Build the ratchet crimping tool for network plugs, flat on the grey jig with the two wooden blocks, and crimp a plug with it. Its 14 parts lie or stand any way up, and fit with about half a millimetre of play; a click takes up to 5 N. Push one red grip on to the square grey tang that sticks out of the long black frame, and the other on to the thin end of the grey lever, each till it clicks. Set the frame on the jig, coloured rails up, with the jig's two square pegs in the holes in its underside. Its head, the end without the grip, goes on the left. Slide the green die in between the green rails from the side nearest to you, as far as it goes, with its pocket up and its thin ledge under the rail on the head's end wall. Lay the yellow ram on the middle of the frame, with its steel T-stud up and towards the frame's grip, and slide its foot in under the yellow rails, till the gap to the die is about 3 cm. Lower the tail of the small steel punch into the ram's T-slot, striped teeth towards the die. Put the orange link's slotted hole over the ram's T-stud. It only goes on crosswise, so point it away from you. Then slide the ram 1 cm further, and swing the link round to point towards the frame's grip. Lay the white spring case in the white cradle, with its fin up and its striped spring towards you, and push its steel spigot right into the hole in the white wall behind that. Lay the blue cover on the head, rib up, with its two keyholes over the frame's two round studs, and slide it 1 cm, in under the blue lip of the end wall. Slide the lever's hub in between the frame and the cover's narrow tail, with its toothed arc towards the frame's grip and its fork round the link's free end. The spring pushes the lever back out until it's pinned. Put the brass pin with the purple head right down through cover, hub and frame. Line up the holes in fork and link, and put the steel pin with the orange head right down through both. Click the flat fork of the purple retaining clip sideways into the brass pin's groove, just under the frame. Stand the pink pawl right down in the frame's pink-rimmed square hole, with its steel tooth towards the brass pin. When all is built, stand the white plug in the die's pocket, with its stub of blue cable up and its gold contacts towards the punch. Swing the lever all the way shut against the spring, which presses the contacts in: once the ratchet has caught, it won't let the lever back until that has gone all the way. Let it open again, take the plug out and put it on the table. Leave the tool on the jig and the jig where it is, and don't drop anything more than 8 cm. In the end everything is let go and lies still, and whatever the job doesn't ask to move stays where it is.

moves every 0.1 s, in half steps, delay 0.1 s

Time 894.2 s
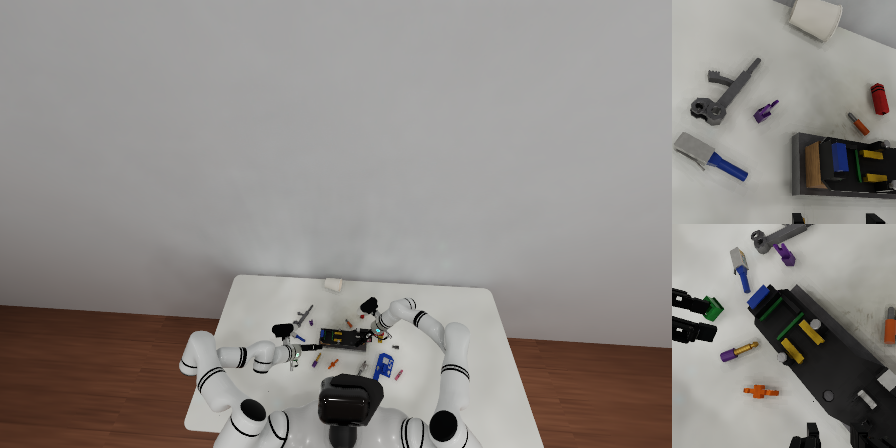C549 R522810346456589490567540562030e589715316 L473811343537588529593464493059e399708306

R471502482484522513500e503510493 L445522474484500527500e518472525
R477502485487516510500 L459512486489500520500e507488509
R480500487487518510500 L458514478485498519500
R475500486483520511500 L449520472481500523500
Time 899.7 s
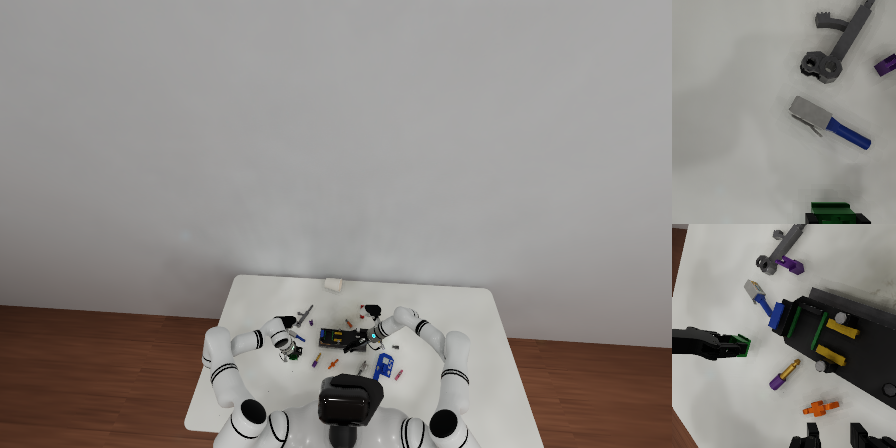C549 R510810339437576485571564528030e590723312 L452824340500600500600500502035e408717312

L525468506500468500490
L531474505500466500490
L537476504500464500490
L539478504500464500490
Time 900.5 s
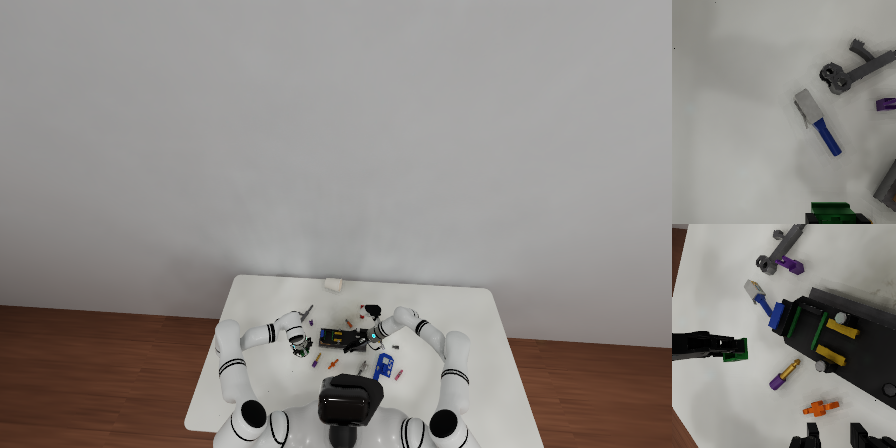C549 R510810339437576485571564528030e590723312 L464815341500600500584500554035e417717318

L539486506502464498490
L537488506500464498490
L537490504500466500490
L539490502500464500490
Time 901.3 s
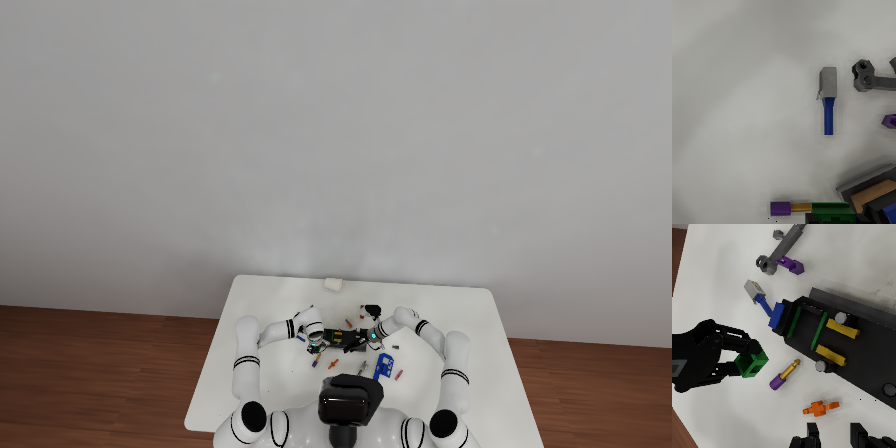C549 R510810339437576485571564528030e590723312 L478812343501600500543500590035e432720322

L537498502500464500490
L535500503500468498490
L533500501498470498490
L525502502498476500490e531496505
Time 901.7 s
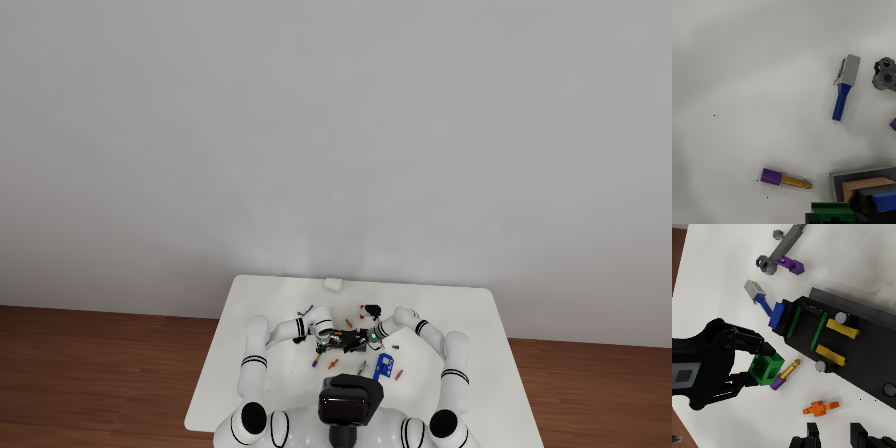C549 R510810339437576485571564528030e590723312 L484812344501600500518500598035e439721323

L520504501500480500490
L513506504500490500490
L509510505
L507512507
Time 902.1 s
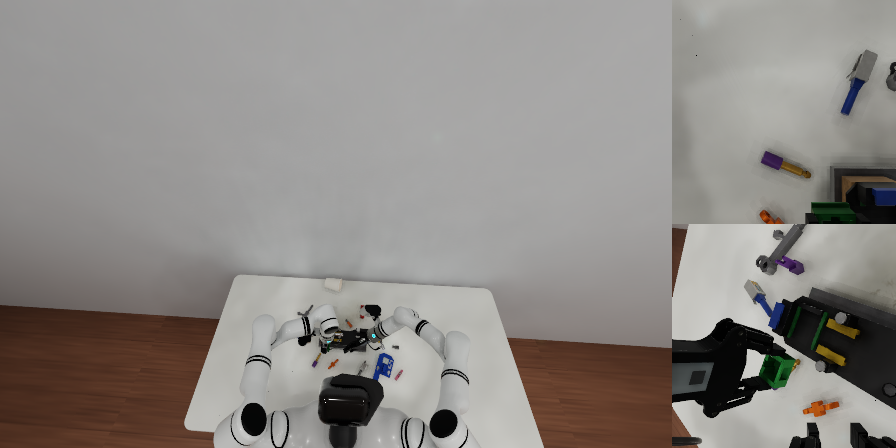C549 R510810339437576485571564528030e590723312 L486813345501600500510500600035e443721323

L505512505
L503512506
L503510506
L502506502
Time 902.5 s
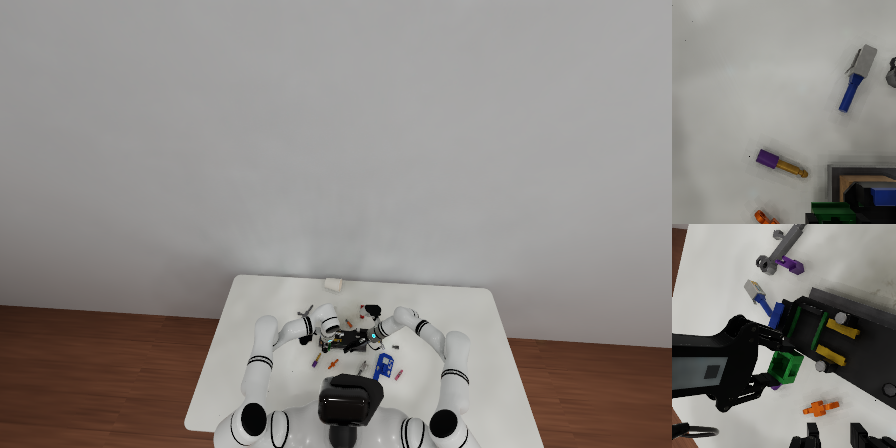C549 R510810339437576485571564528030e590723312 L487815346501600500510500600035e444722323

hold
hold
hold
L501502504500498498490
L501504508
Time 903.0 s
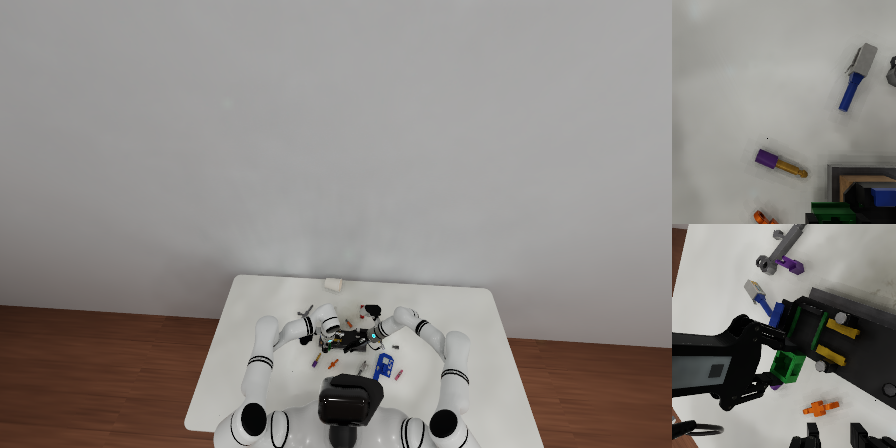C549 R510810339437576485571564528030e590723312 L487816346501600500510500600035e444722323

L500502510499498496490
L502502510
L500500510
L502500510
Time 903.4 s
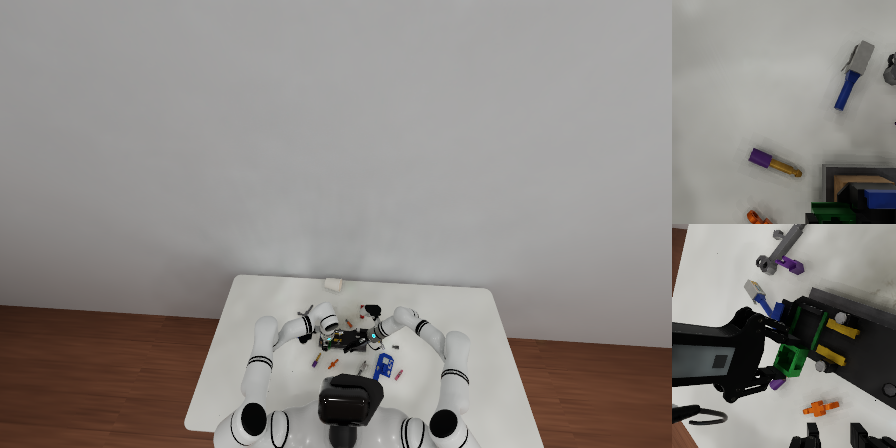C549 R510810339437576485571564528030e590723312 L487816348503600499509500600035e444722323

L504500512
L502500514
L501500508
hold
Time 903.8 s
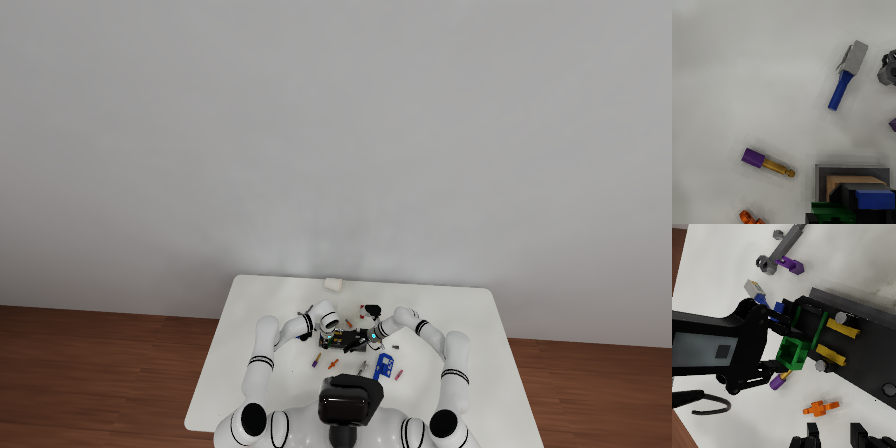C549 R510810339437576485571564528030e590723312 L487816350503600499509500600035e445722323

hold
hold
L501500504500500502490
L501500508
L502500510501500504490
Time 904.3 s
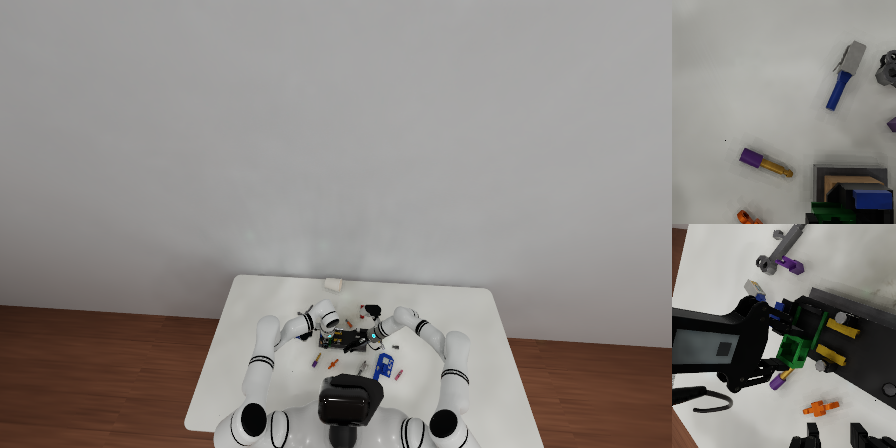C549 R510810339437576485571564528030e590723312 L487816351502600500509500600035e446722323

L502500510
L501500504500500502514
hold
hold
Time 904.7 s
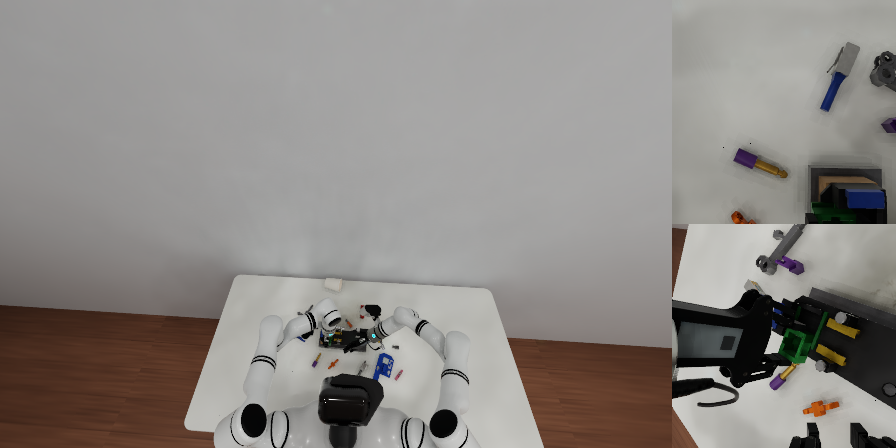C549 R510810339437576485571564528030e590723312 L488816352501600500509500600045e448721323

L500500500500500500493
L500500500500500500491
L500500500500500500493
hold
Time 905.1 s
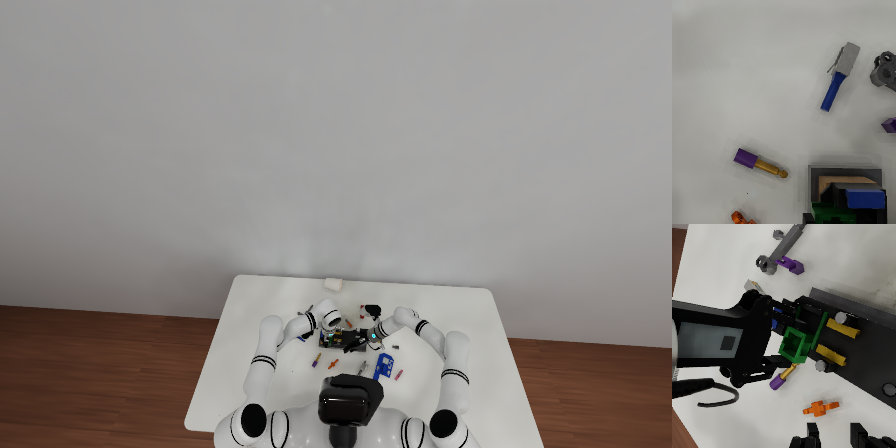C549 R510810339437576485571564528030e590723312 L488816352501600500509500600039e448721323

hold
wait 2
L499500508
L501500518
L503500520
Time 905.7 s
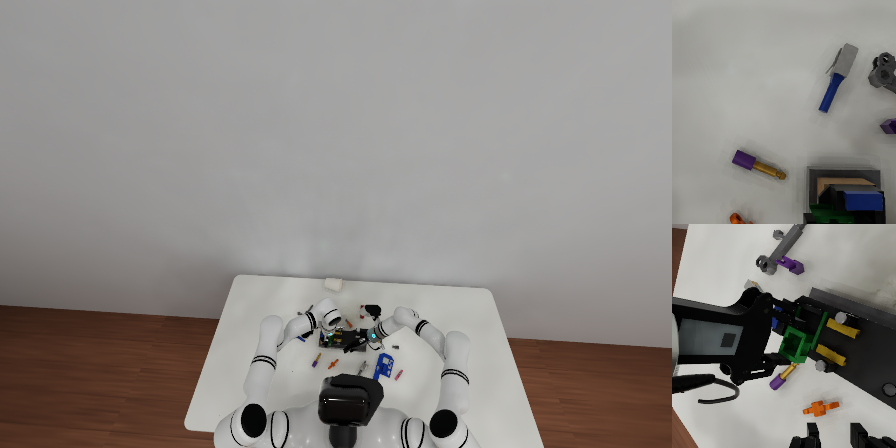C549 R510810339437576485571564528030e590723312 L487816354501600500509500600039e449721323

L506500515
L506500511
L504500512
L504500514
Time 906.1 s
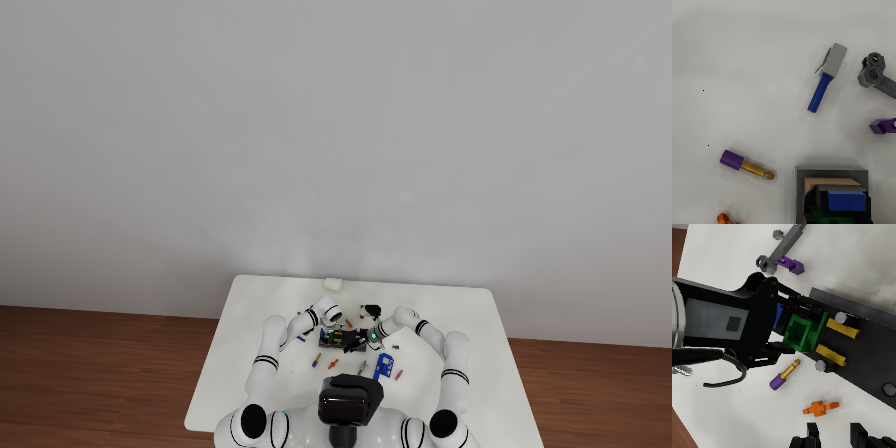C549 R510810339437576485571564528030e590723312 L488817357501600500509500600039e452721323

L504500514
L505500507
hold
hold
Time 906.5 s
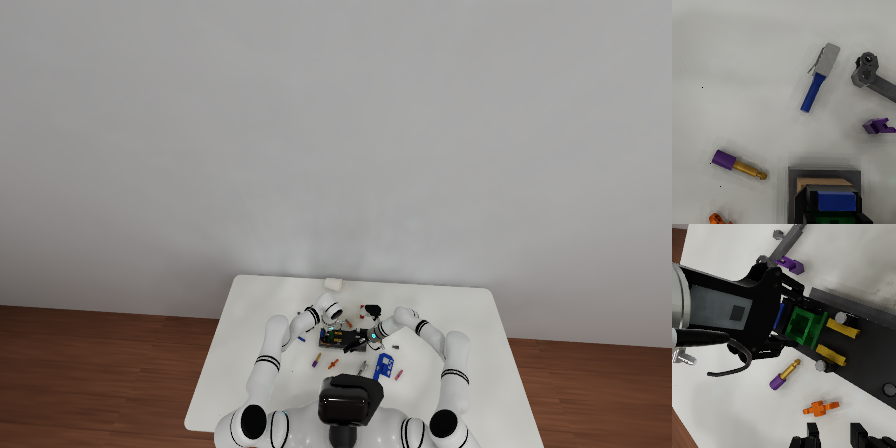C549 R510810339437576485571564528030e590723312 L488817358501600500509500600039e453720323

hold
L502500498
L501500496
L498500498500500500505
L496500501500500502505
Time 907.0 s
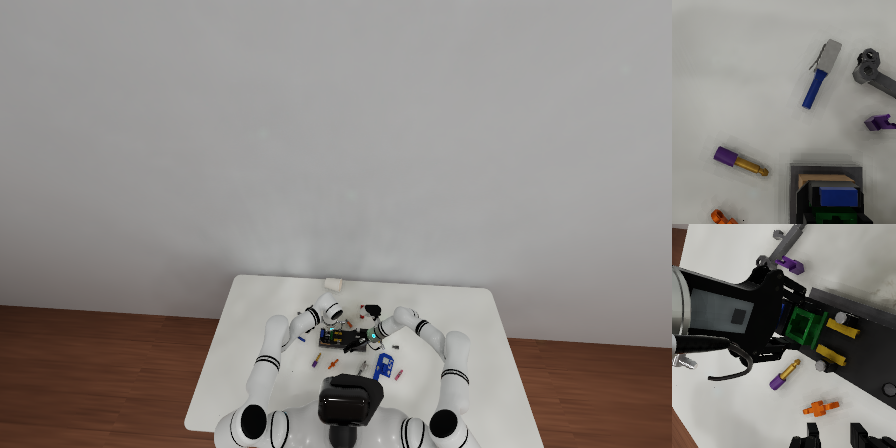C549 R510810339437576485571564528030e590723312 L489817358501600500509500600040e453720323

L496500501
hold
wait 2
L498490500
L500478500
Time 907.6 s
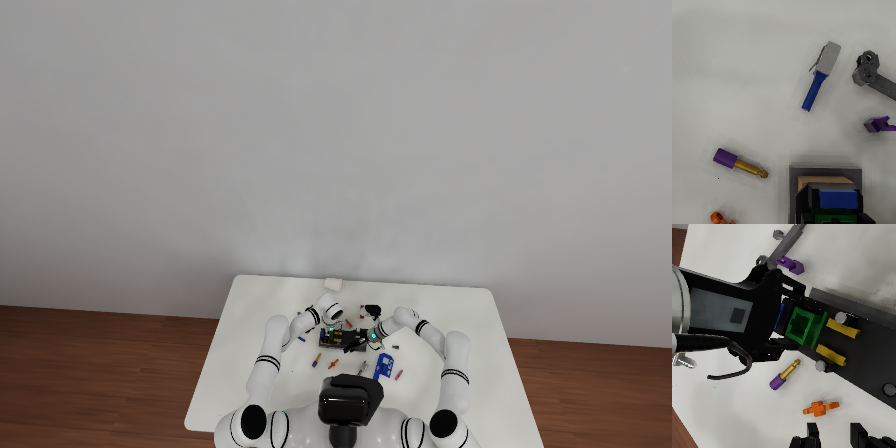C549 R510810339437576485571564528030e590723312 L488816358500600500509500600043e453720324

L500460502
L502450502
L499466504
L499488504
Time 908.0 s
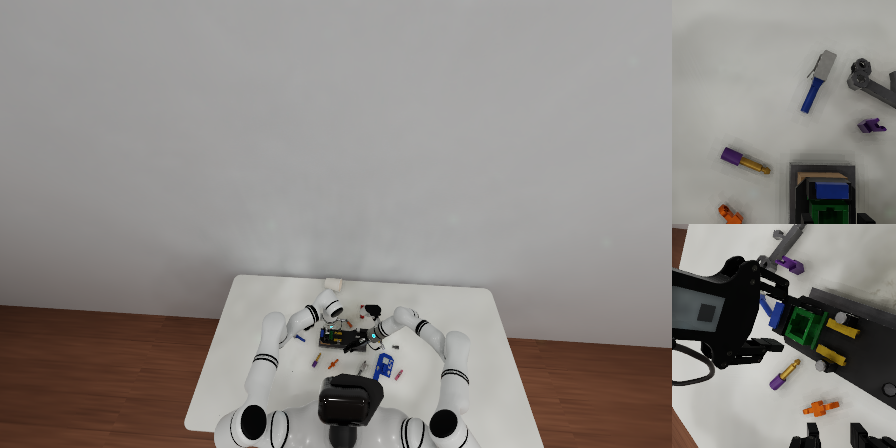C549 R510810339437576485571564528030e590723312 L488809358500600500509500600043e451717325

hold
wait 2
R499500506497514505500 L514490502500500486500
R498498511496528511500 L525482506500500472500
R504498514494534513500 L522478513499498466500
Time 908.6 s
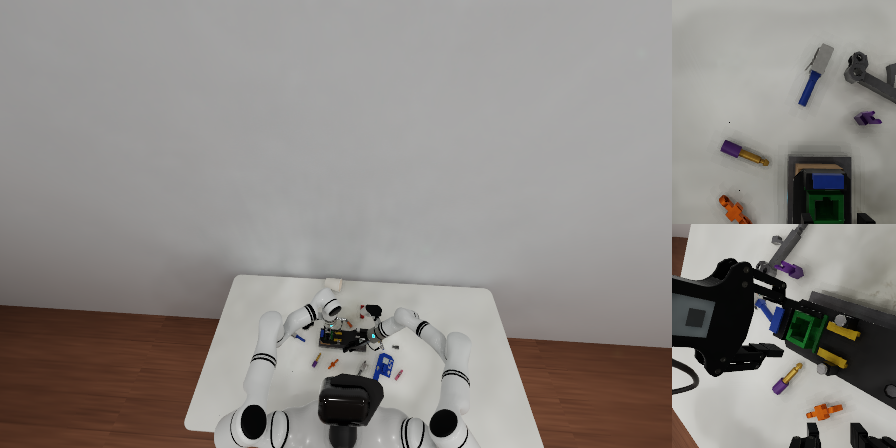C549 R509810340433574490571567520030e592724310 L492807358510599500510499600043e446717325

R506498513492534513500 L520478513498498464500
R506498515490536514500 L524476512498498464500
R506498513488536514500 L522478511498498464500
R508498513488536514500 L524478510498498464500
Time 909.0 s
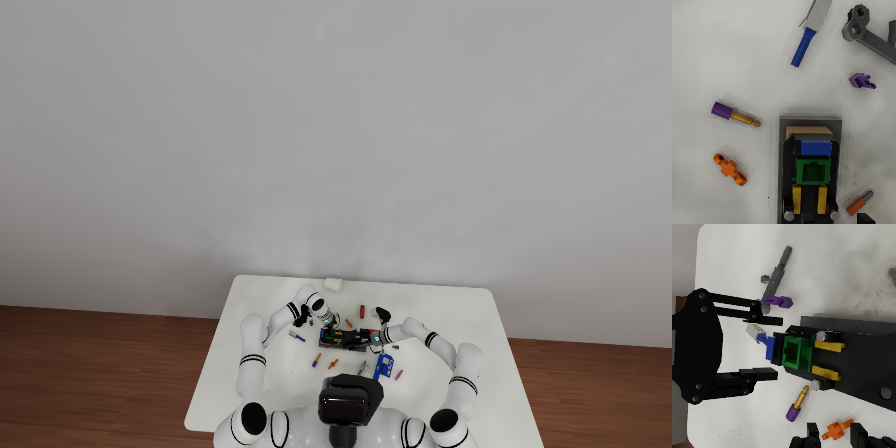C549 R510809343425566503566575498030e599728302 L497802360536593499510498599043e434719323

R508498513488534516500 L524478510498496464500
R510498513488534516500 L526478510498496464500
R510500511486534514500 L526478508498498464500
R509498509484534515500 L524480508496498464500
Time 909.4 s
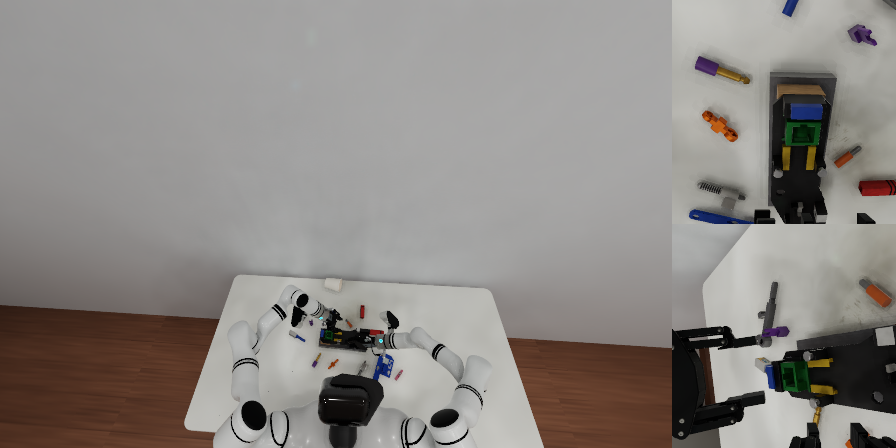C549 R511808346421559516555580477030e603732294 L503796363559581498509495599043e427724319

R512496512484534517500 L525480506496498464500
R514498512486534516500 L525482504497496468500
R514500510484534515500e513512466 L523486504496498472500
R513500508484532515505e511510468 L519488503497498478500
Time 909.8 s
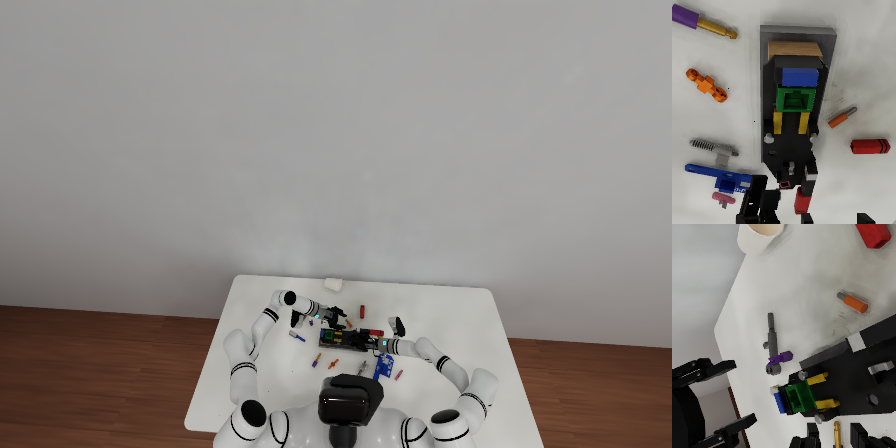C549 R513807349420552529538582457030e606736286 L508792365576565498507495600043e426729316

R516498512484532515505 L516490501497498480500
R518500511482534517500 L510494498498500488500
R516498510482532517500 L504502497
R518500509482532515500
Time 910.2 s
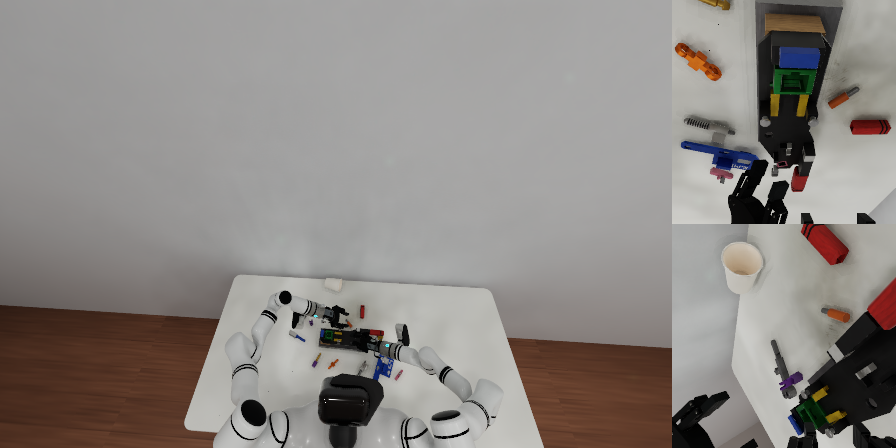C549 R517807351423548541517579441034e607738280 L510791365581559498506495600043e427731315

R518500511484532515500
R520502509484532517500
R519502507482532517500
R519502507482532515500
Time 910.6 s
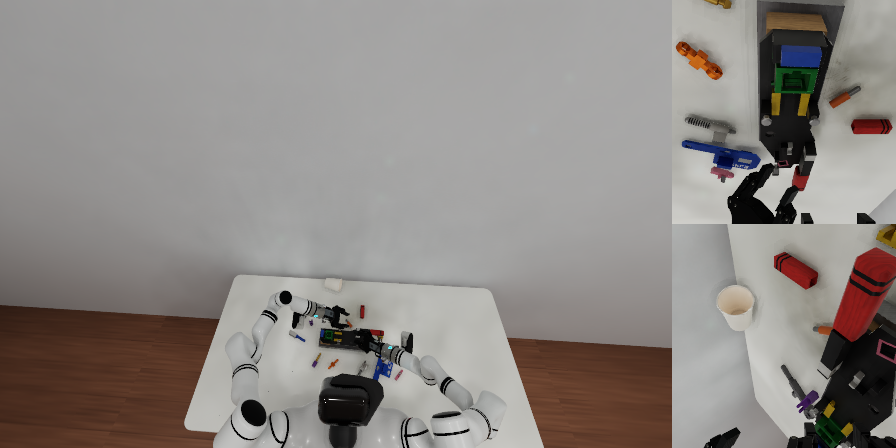C549 R520807354428545553494572431034e607741273 L510791365581559497506496600043e427731315

R521502507482532515500
R523504504482532515500
R523504504482532515500
R523504504482532517500
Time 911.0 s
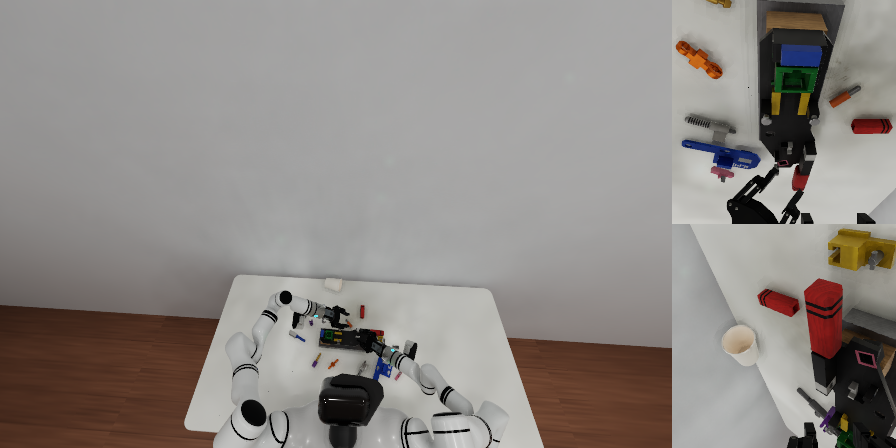C549 R525807355437545563470561426034e606742267 L510791365581559497506496600043e427731315

R525506504482530517500
R525506504482532515505
R525504504482532515505
R524506500482532515500
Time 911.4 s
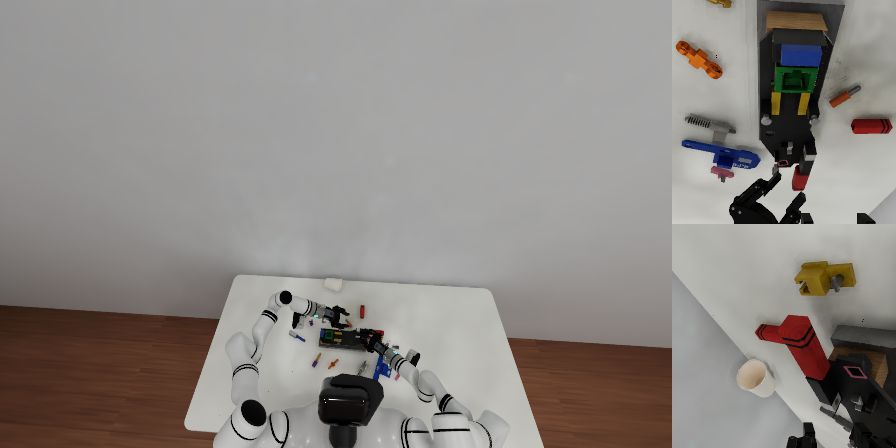C549 R530808357446547570448547429038e605744261 L510791365581559497506496600043e427731315

R528508500482532515500
R528508498482532515500
R528508498482532513500
R528508498482532513500
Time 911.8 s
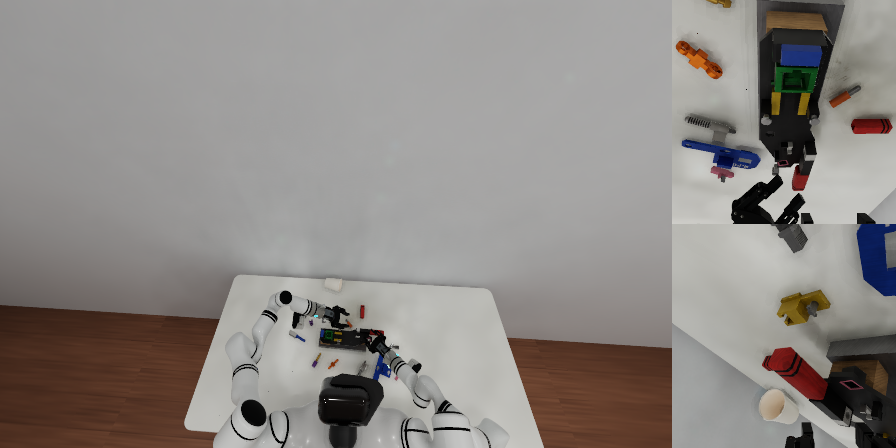C549 R537810357460552575427531440039e602746256 L510791365581559497506496600043e427731315

R526508496482532515500e473516470
R528510496482534515500e466518467
R525512492482534515500
R527510492484534513500
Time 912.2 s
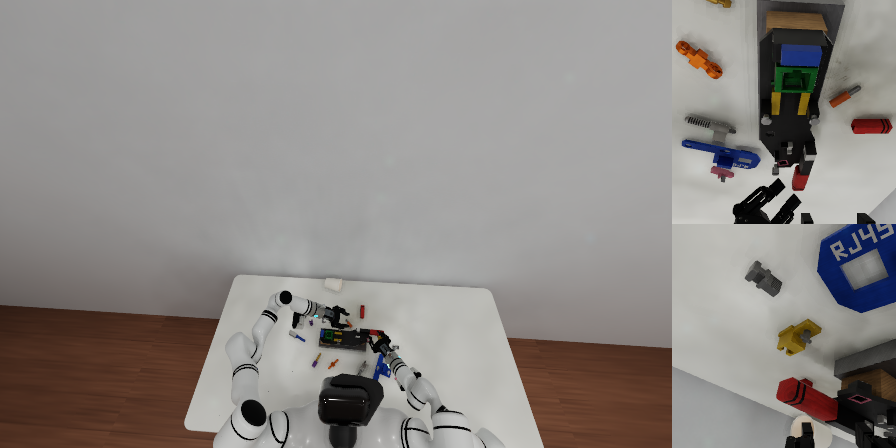C549 R542811356471557577414519453039e598748252 L510791365581559497506496600043e427731315

R529510491482534513500
R525510490482532513500
R521508491485528510500
R515506492491520507500
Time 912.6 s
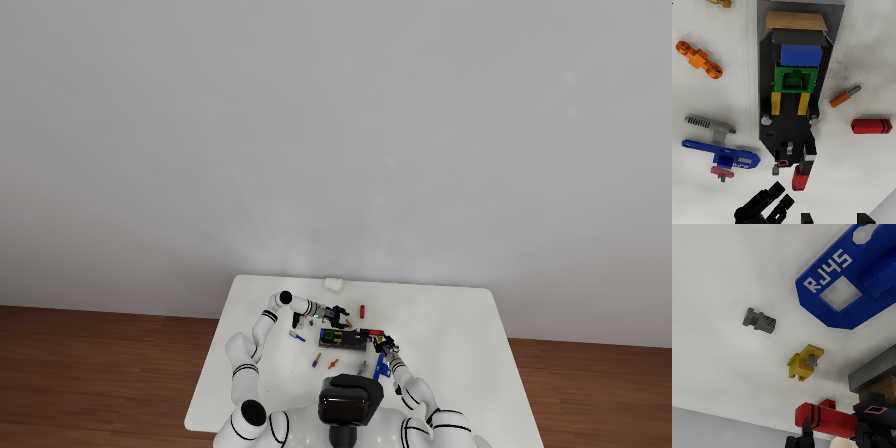C549 R548813354483564575404507472039e592751249 L510791365581559497506496600043e427731315

R513504494493516505500
R513504494493516505500
R511504494493516505500
R507504495494512503500
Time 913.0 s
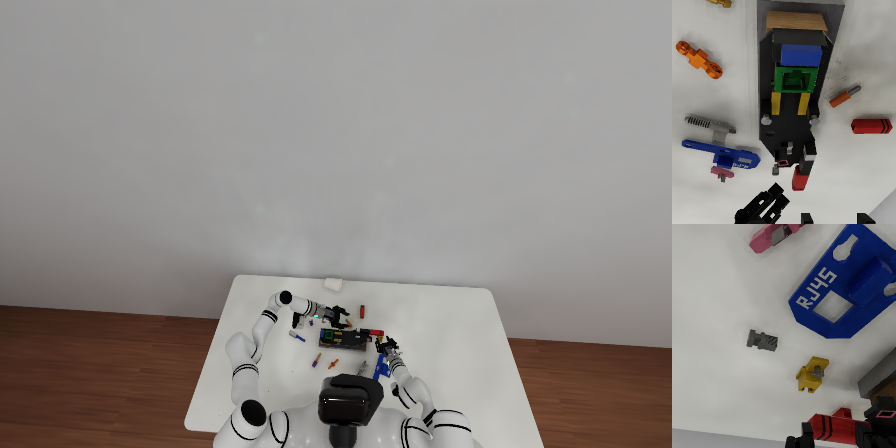C549 R550814353489568573401502483039e589753248 L510791365581559497506496600043e427731315

R509504494494510503500
R511504494493512505500e500502510
R510502496494510503500e506500511
hold
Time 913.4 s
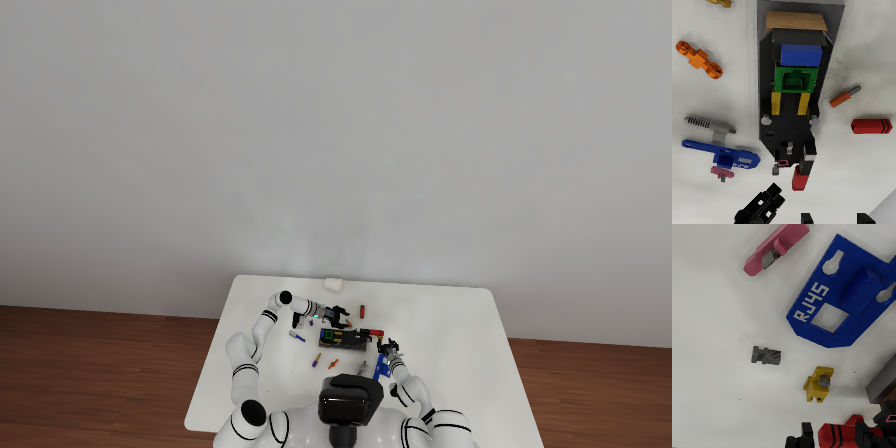C549 R552815352493570571400499491039e587753249 L510791365581559497506496600043e427731315

hold
hold
hold
R498526512
R496552525
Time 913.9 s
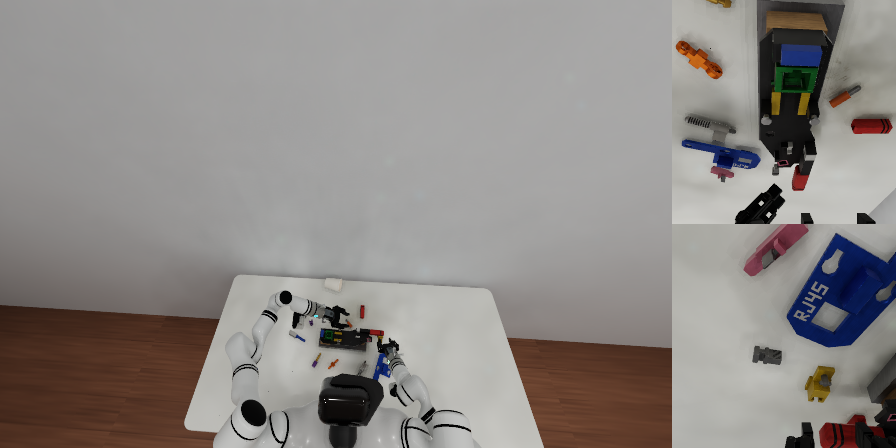C549 R552818354493570571400500491039e586754251 L510791365581559497506496600043e427731315

R495544521
R491534522
R493534521
R495534519e501502530
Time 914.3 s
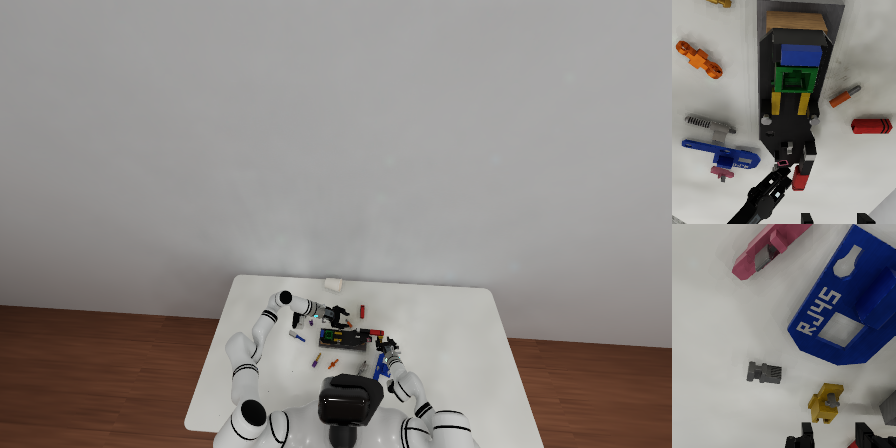C549 R552826357493571571400500491039e585755254 L510791365581559497506496600043e427731315

R494520513e508500525
R498512514
R500514514
R498512514
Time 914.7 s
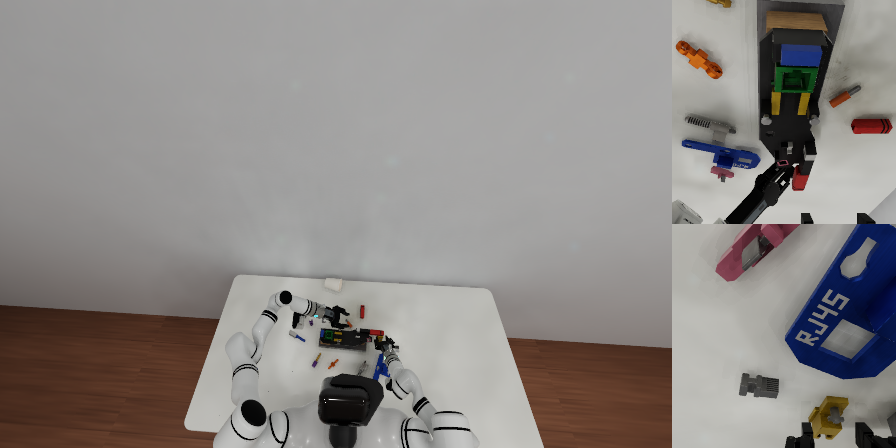C549 R551829360493571571400500491039e585755258 L510791365581559497506496600043e427731315

R496508511
R495508509e509496521
R498510511e512496522
R504508514
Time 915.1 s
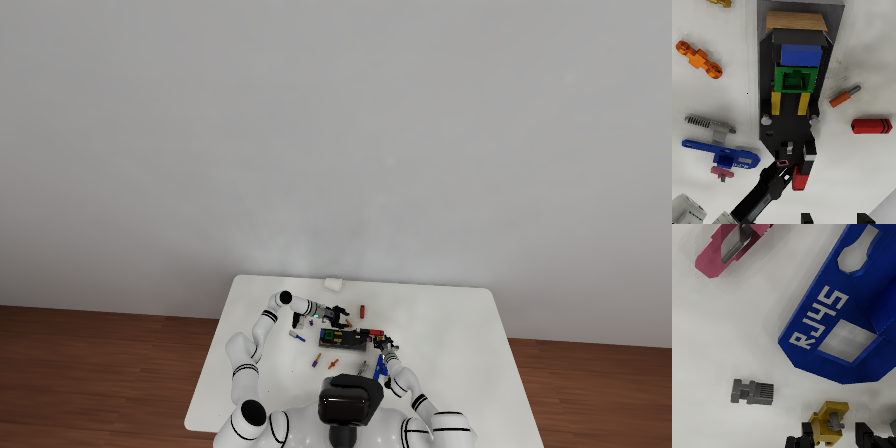C549 R550831362493570571400499491039e585755261 L510791365581559497506496600043e427731315

R502506510
R499504504500502502493
R498502502500502502493
R498502500500500500488e512494512
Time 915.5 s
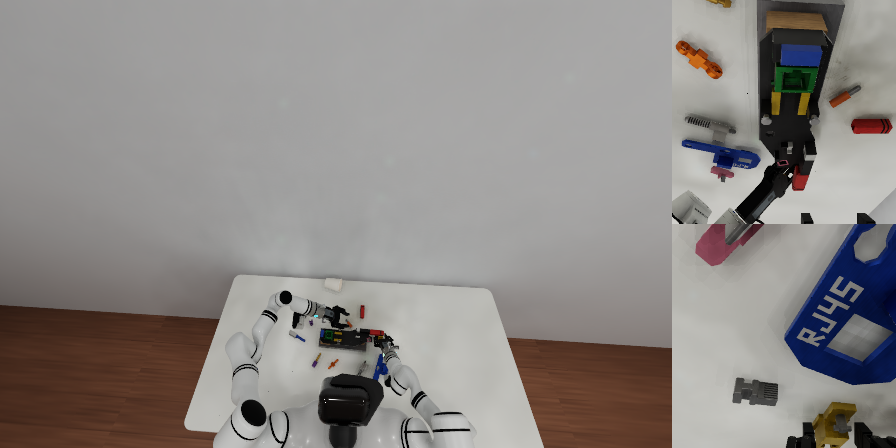C549 R551832363493570571400499491033e586755263 L510791365581559497506496600043e427731315

R500502500500500500492e515494516
R507500503502498498493
R506502501
R500502498500500500475
